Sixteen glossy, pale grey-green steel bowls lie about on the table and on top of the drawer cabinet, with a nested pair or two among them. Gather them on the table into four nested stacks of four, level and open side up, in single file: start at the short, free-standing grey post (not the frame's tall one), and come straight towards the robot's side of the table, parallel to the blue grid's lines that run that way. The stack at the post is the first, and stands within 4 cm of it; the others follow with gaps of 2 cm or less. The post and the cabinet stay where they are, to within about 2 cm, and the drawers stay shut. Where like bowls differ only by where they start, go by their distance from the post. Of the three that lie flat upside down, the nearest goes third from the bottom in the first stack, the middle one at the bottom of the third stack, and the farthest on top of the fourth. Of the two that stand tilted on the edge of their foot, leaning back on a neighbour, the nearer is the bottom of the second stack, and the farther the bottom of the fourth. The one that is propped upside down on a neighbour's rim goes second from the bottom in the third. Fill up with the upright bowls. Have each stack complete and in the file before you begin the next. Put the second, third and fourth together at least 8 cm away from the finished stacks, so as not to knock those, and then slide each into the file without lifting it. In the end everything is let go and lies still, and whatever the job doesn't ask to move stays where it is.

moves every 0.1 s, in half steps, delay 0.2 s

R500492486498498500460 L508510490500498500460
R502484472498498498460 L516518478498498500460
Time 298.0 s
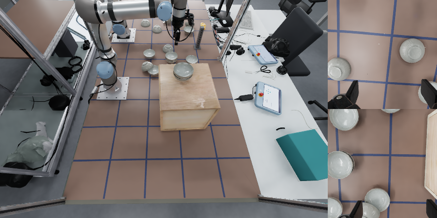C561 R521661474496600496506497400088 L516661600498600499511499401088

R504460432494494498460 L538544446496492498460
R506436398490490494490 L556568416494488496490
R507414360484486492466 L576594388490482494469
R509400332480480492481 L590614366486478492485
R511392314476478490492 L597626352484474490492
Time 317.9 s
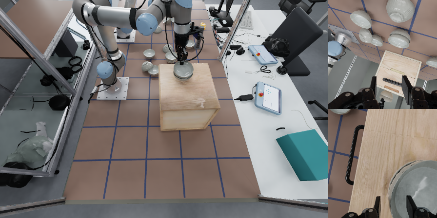C561 R525648409507599489528487405040 L527673615476546414593537494039

R500500500500500500474
R500498500500500500489
R500500500500500500489
R500492500500500500489
R500484500
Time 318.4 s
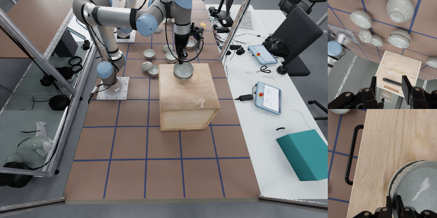C561 R526649409507599489528487405011 L527673615476546414593537494039

R500456500
R500430500
R498420534502494500490
R496416568502486500490
R494444616502478500490
R491472654502472500490
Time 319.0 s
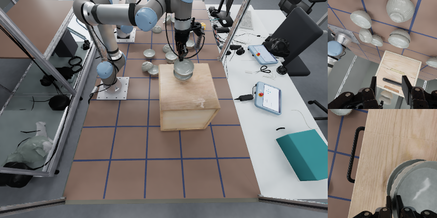C561 R525642410507599489528487405011 L527673615476546414593537494039

R489504684502464498490
R485528704502460498490
R485550716500454498490
R485562720500450496490
R487570722500446496490
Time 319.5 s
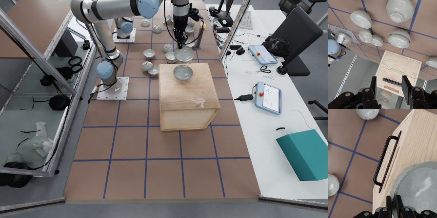C561 R524639436509599491544488411011 L527673615476546414593537494039

R487576722500444496490
R493580722500442494490
R497584722500440494490
R505590720500440494490
R513594718498438494490
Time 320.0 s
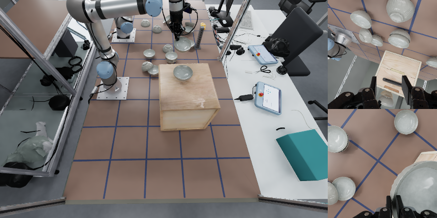C561 R523650469513599494567487427011 L527673615476546414593537494039

R521598716498438494490
R527602714498436494490
R537606710496436492490
R543608708496436492490
R551612704496436490490
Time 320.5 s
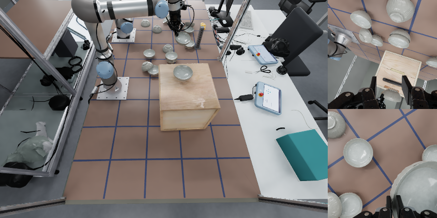C561 R526664501518598499587484453011 L527673615476546414593537494039

R559612702494438490490
R565614698494440490490
R571616696494440490490
R575618692494444490490
R579622690494444490490
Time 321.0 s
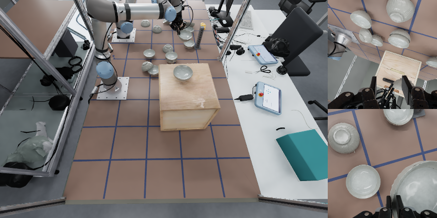C561 R535681530522598502596479483011 L527673615476546414593537494039

R581626686494448490490
R583630682494450490490
R583638672494454490490
R583646664494456490490
R570642630494464492490
